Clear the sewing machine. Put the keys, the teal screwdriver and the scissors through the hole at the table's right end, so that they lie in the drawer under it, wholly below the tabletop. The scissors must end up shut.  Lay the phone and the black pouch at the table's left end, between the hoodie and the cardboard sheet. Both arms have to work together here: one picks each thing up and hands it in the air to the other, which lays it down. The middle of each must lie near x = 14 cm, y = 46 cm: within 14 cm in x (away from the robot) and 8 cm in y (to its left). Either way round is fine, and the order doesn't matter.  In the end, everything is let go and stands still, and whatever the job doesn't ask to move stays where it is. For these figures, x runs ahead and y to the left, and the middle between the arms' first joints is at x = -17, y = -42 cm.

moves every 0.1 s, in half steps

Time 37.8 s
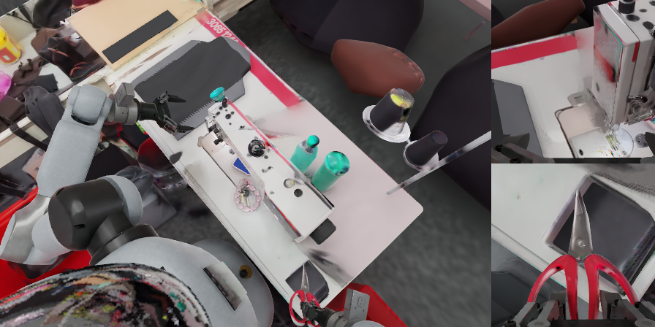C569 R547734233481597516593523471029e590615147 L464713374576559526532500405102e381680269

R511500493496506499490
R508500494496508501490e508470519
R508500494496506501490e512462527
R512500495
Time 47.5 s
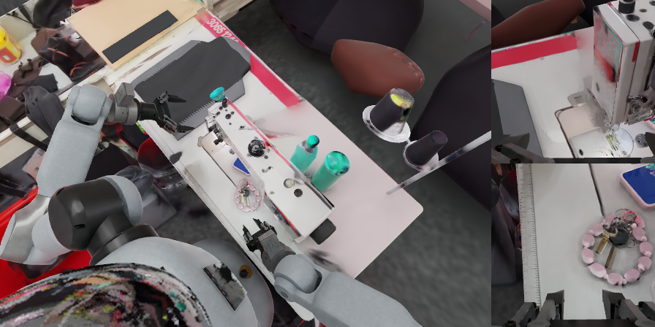C569 R505740295468577556586499551034e600639212 L464713374576559526532500405102e381680269

R469512551499520502500
R470514554499522502500
R475516557500526500500
R472512550502522501500
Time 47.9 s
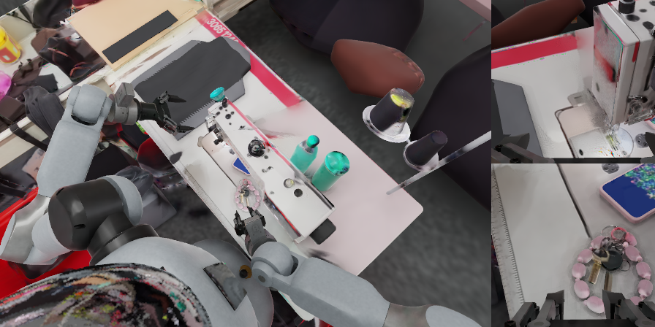C569 R501743306478577560594499535034e593652221 L464713374576559526532500405102e381680269

R477514539501514503500
R484518531499510502500e474548509
R492518525500510500500e476546503
R492514518500508500500
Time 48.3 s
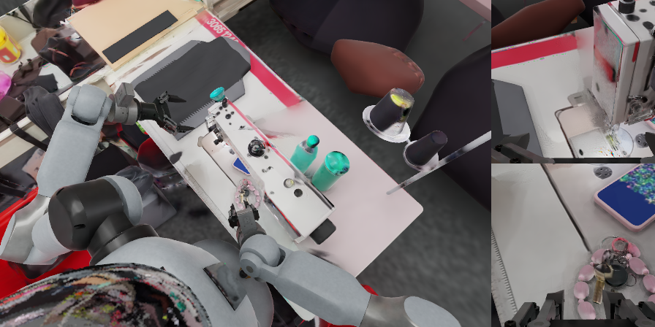C569 R498746311482576562596499528034e588660223 L464713374576559526532500405102e381680269

R494514513
R498514508
R499512504e492518491
R497512501e493518489
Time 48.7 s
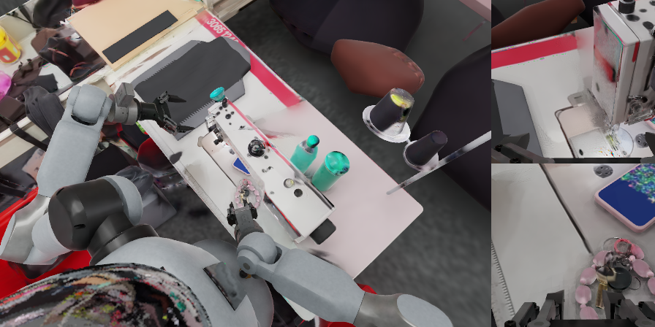C569 R497748313483576562596499528034e587663224 L464713374576559526532500405102e381680269

R499512502
R501512504
R501510504
R497506501
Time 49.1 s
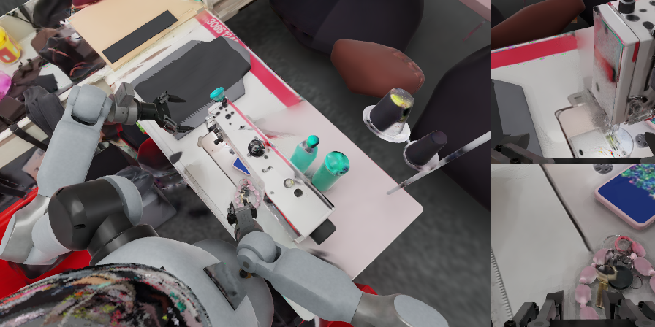C569 R497750314483576562596499527034e586665223 L464713374576559526532500405102e381680269

hold
Re498508493
Re499508491
hold
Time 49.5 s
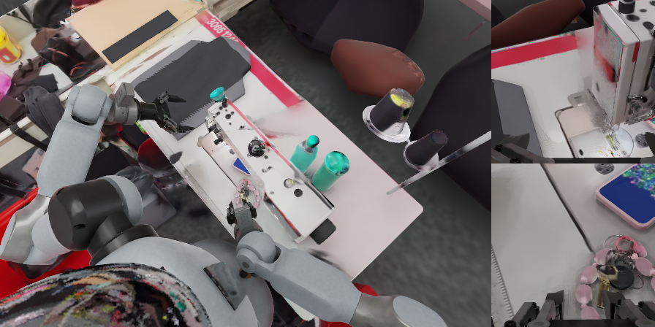C569 R497750314483576562596499527034e585666223 L464713374576559526532500405102e381680269

hold
hold
R503502499500500500466
R503502499500500500466
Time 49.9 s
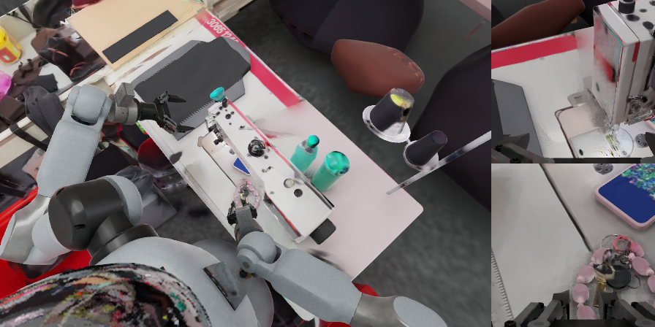C569 R497750314483576563596499527019e585666223 L464713374576559526532500405102e381680269

R498502499500500500476
R498500499500500500486
R500500500500500500486
R500500500500500500486
R485482487500498500490
R472464474500494500490
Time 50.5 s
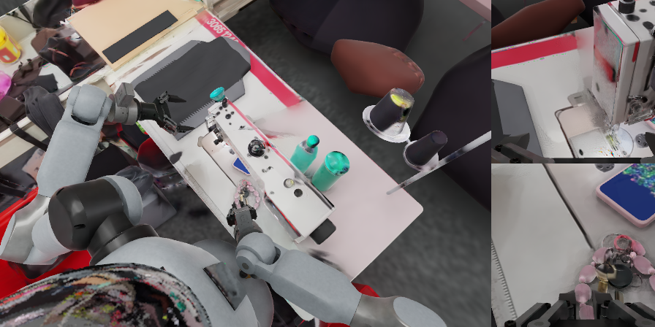C569 R496749312483577562596499528015e586665222 L464713374576559526532500405102e381680269

R475462467501478503490
R491474468502466501490 Le485482501
R513486473501468498490 L490502474500494500500e486476460
R510486476501472498490 L476506444500490500500
